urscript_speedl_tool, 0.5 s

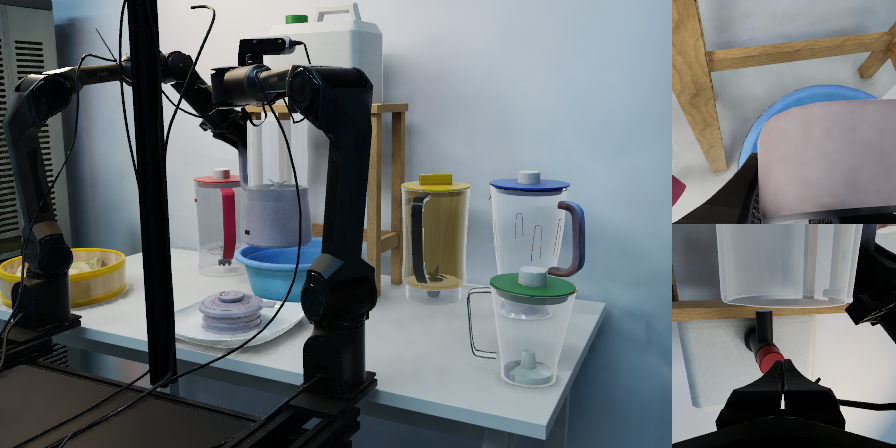R -126 -9 1346, 21 2 98, -98 0 21, 0. L -195 100 1462, 55 71 44, 71 -12 -69, 17. Camera 421, 0 18 98, 100 1 0

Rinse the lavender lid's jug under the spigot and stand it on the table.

speedl(in_tool([-0.001, -0.001, 0.001, 0.00, 0.00, 0.00]), a=5) # right
rq_move(255) # right
speedl(in_tool([-0.054, -0.078, -0.091, 0.04, 0.04, -0.05]), a=5) # left
rq_move(255) # left
